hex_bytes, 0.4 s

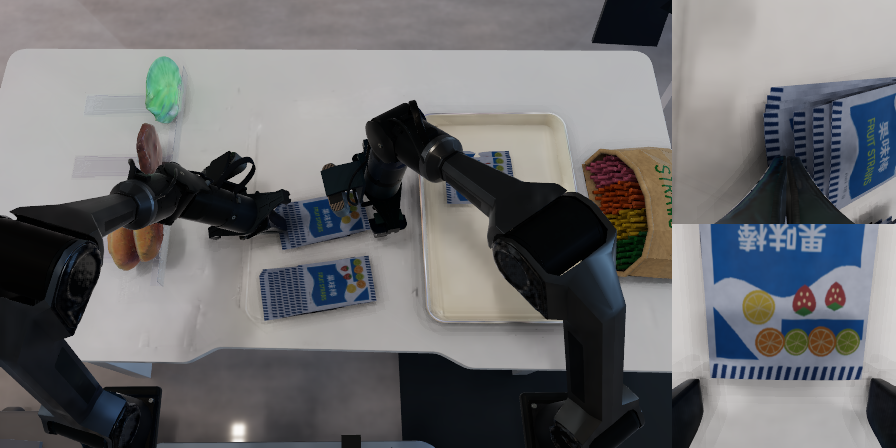R 49 839 359, -9 100 -5, -22 3 98, 85. L -103 838 328, 56 82 11, 80 -57 16, 0. Camera 857, -1 93 36, 100 1 0

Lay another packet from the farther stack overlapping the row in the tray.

8037FD8058008008002348008047FA800800800FFF
